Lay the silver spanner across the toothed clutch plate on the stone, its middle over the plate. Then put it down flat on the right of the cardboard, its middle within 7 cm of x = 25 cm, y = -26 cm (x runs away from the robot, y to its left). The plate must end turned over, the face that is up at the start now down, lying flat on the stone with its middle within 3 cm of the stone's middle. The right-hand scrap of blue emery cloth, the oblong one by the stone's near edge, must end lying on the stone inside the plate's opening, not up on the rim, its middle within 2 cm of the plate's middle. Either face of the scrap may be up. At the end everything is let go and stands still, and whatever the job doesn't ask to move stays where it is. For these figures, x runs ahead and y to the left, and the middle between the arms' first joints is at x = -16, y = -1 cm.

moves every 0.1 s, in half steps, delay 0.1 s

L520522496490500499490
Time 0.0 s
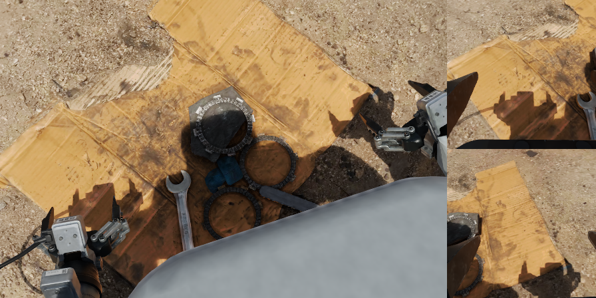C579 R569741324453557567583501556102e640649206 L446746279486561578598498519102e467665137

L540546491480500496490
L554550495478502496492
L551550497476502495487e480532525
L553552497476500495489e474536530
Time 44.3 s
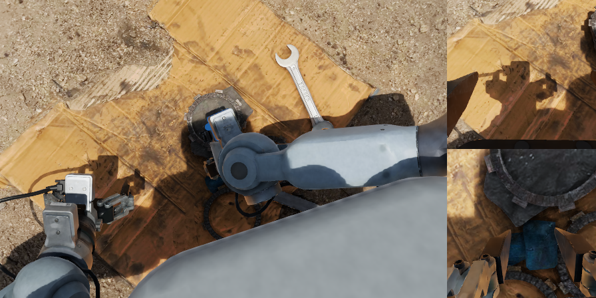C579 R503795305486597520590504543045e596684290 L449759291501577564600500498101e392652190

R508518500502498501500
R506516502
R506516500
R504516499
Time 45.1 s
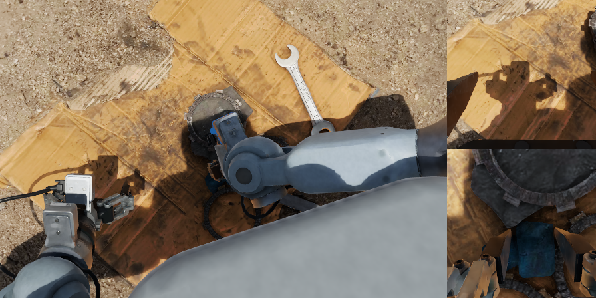C579 R504800306485597521590504544045e596685289 L449759291501577564600500498101e392652190

R502510499
R504510499
R500500500
R500500500
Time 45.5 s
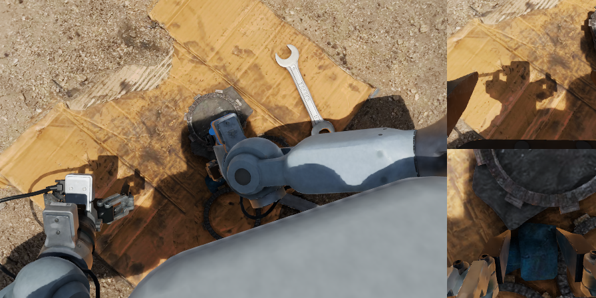C579 R503800306485596522589504544046e595685289 L449759291501577564600500498101e392652190

hold
hold
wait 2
R505502504500500500494
R509504505500500500494
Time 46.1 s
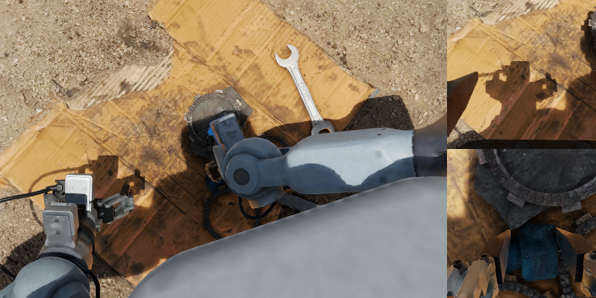C579 R503800306485597521589504544046e595685289 L449759291501577564600500498101e392652190

R508504502500500500474
R506504500500500500477
R504502499500500500482
R504502499500500500483
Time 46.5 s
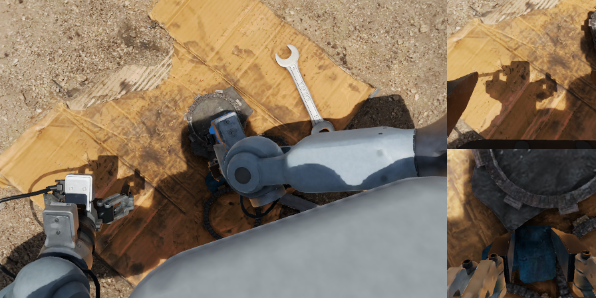C579 R503800306485596521590504544037e596685289 L449759291501577564600500498101e392652190

R504502499500500500483
R509496492
R512488487
R506444495502500501490
R496404507506500502490
R478420539508498502490
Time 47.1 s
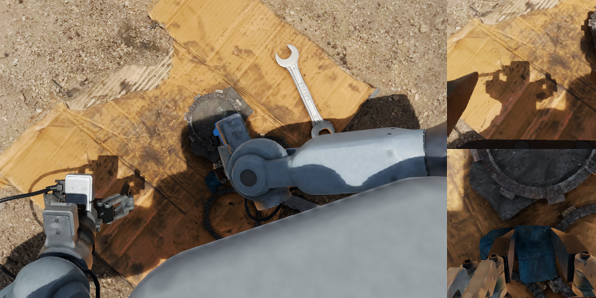C579 R506794305486596523590503544037e598683289 L449759291501577564600500498101e392652190

R470458560508498502490
R475482576510500501490e484504506
R486490548506502502490e491506495
R485500542504502501490
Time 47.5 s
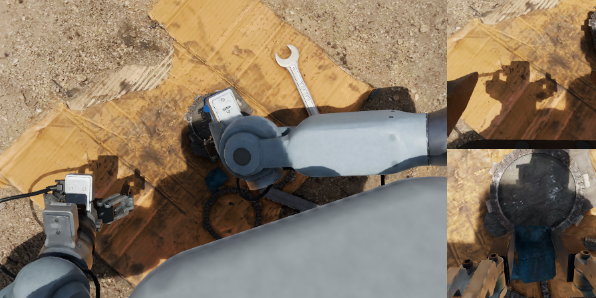C579 R501785317485595528589501545037e597681292 L449759291501577564600500498101e392652190

R482508545504500501490
R481504557508500500490
R488502548506502500490
R489502530
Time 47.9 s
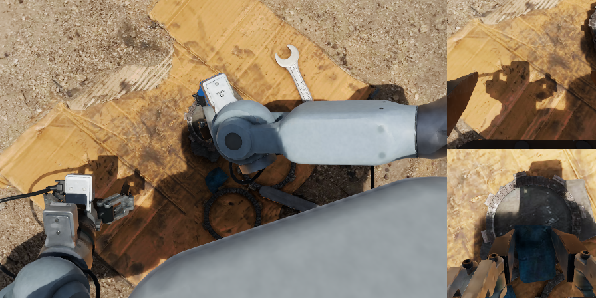C579 R498787326485594532590499544037e594682294 L449759291501577564600500498101e392652190

R492510519502500501490
R495518511
R498520506
R499516504
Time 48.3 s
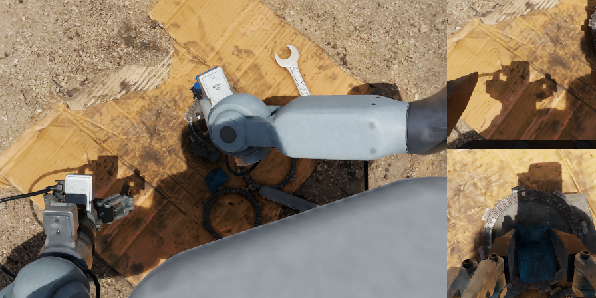C579 R497789329485593532590499544037e592682294 L449759291501577564600500498101e392652190

R497514503502500501490
R497514503
R498516501
R500514500
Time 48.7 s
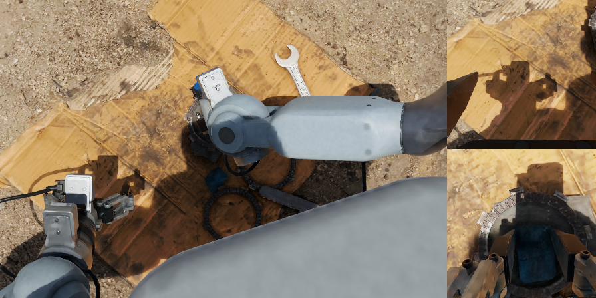C579 R497792330485593533590499544037e590683294 L449759291501577564600500498101e392652190

R499508498
R499502498
hold
hold
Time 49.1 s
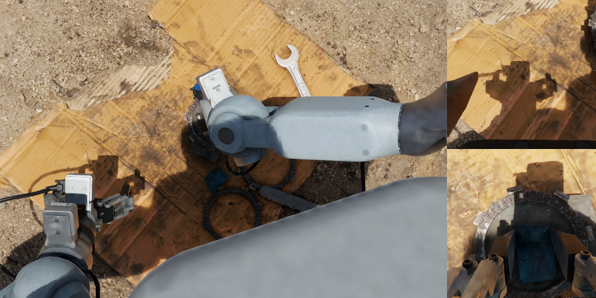C579 R497793330485593533590499544037e590683294 L449759291501577564600500498101e392652190

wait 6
R500500500502500501514
R500500500502500501512
R501502498500500500510
hold
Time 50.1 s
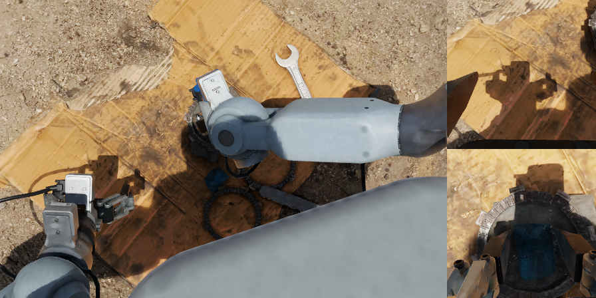C579 R497793330484593534590499544046e590683294 L449759291501577564600500498101e392652190

hold
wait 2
R508464502500500500505
R512426502500500500505
R526408510502500501520
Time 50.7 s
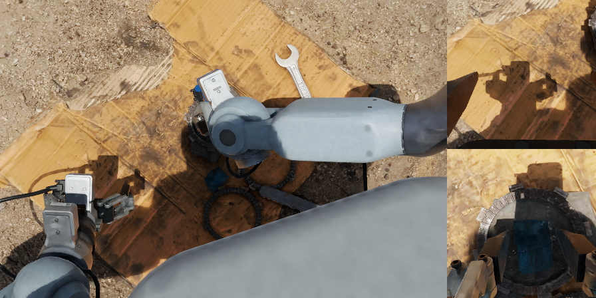C579 R498789329485593533590499544049e592682294 L449759291501577564600500498101e392652190

R536410513501500502518
R550416513500500500529
R550416515502498501520
R548416514501498502529
